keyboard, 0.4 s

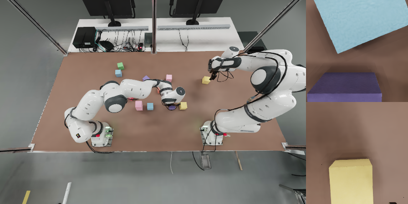R 611 919 645, 1 100 0, 23 0 97, 85. L 194 1004 337, -1 100 1, 100 1 1, 54. Camera 1031, 0 93 36, 100 0 0

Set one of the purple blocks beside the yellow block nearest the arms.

R> d1 L> x41
